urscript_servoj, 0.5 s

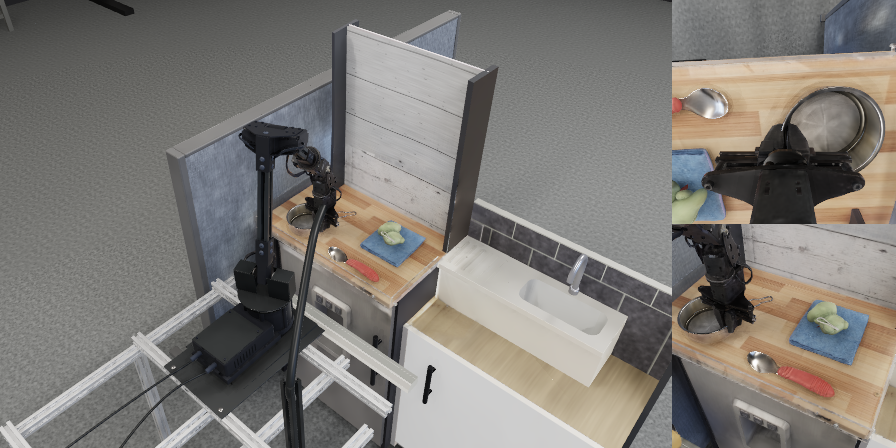R joints 21 14 32 5 41 20, 268 99 27, 2 0 -100, 8 100 0, 7. Camera -513 -596 902, 59 49 -64, 64 -77 0
servoj([0.3579, 0.2486, 0.5661, 0.0943, 0.7102, 0.3450])
rq_move(224)

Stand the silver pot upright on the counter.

servoj([0.3488, 0.2176, 0.4900, 0.0874, 0.8309, 0.2880])
rq_move(255)
